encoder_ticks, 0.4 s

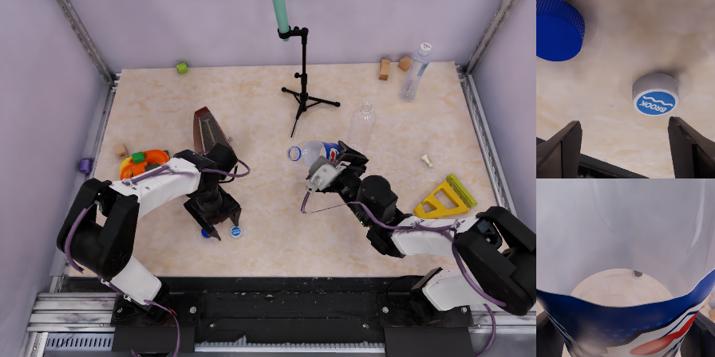R joints 40 78 19 57 10 -45, 328 -107 169, 87 49 -5, 38 -59 71, 61. L joints -30 92 53 -52 0 -72, 197 156 43, -1 0 -100, 67 -74 -1, 49. Camera -168 4 952, 48 4 -87, 1 -100 -4
2499,2940,2264,2695,2167,1531,61,1712,3091,2654,1454,2048,1230,49

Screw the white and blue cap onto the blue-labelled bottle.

2499,2940,2264,2695,2167,1531,20,1675,3116,2698,1436,2049,1159,49
